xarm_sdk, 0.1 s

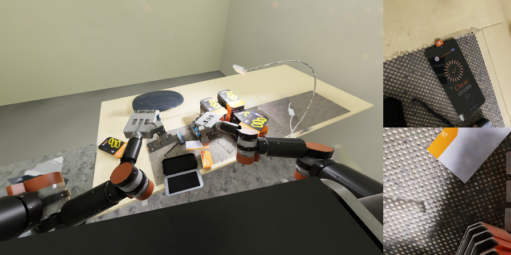R 563 -166 50, -19 -23 -95, -98 3 18, 71, tips -101 -54 143, -120 -141 144, -93 -158 142, -65 -173 138. L 553 76 151, 2 1 -100, 93 38 2, 112, tips -103 46 145, -138 176 141, -110 194 139, -78 205 138. Base. Head -11 49. Camera 125 -14 648, 67 -12 -74, -18 -98 0
right.set_servo_cartesian([562.6, -166.3, 50.4, 169.2, -13.5, -89.3])
right.set_gripper_position(425)
right.move_thumb(-101.0, -54.1, 142.5)
right.move_index(-119.5, -140.8, 144.5)
right.move_middle(-92.7, -157.9, 141.5)
right.move_ring(-64.6, -173.0, 138.4)
left.set_servo_cartesian([552.6, 76.2, 151.2, 178.8, 0.2, 112.1])
left.set_gripper_position(656)
left.move_thumb(-102.8, 45.9, 144.5)
left.move_index(-138.1, 176.3, 140.8)
left.move_middle(-110.0, 194.2, 139.1)
left.move_ring(-77.9, 204.9, 137.9)
base.move(0.0, 0.0, 0.0)
head.move(-11.4, 48.6)

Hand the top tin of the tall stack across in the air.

right.set_servo_cartesian([560.6, -165.7, 55.2, 169.2, -13.6, -89.3])
right.set_gripper_position(435)
right.move_thumb(-101.0, -54.3, 142.4)
right.move_index(-119.1, -140.2, 144.4)
right.move_middle(-92.3, -157.3, 141.5)
right.move_ring(-64.7, -173.3, 138.4)
left.set_gripper_position(683)
left.move_thumb(-102.8, 46.2, 144.4)
left.move_ring(-77.8, 204.8, 137.9)
